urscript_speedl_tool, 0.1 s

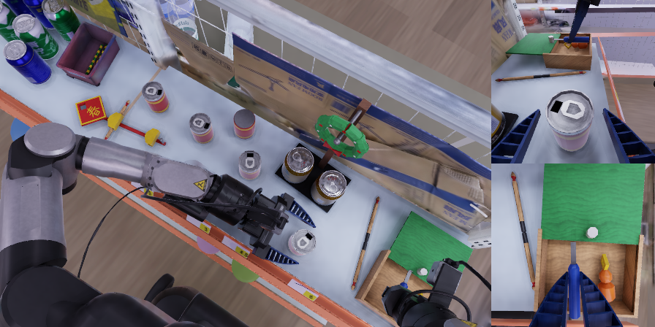R 322 780 -44, 17 94 30, 86 0 -50, 15. L 122 796 62, 83 34 -44, -47 0 -89, 84. Camera 843, 0 96 29, 100 0 0

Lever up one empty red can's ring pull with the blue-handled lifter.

speedl(in_tool([0.000, 0.000, 0.000, 0.00, 0.00, 0.00]), a=5) # right
rq_move(255) # right
speedl(in_tool([0.000, 0.000, 0.000, 0.00, 0.00, 0.00]), a=5) # left
rq_move(65) # left
